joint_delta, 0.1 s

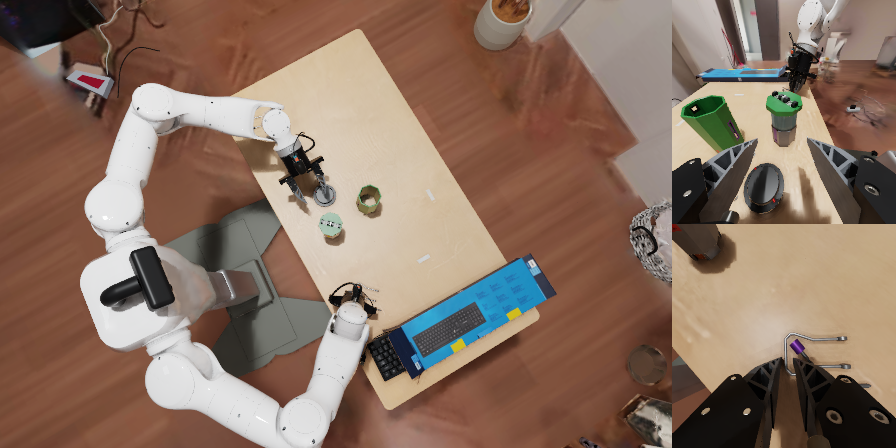R joints 14 -40 -57 -96 86 23 7, 423 -225 19, 23 26 -94, 76 -65 0, 16. L joints 23 -33 1 -81 -55 -6 -53, 445 106 136, 8 -86 -50, -100 -9 -1, 60. Camera 388 -162 1407, 6 12 -99, 90 -43 0

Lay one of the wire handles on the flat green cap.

R486491504510504493497499 L500500500500500500500499
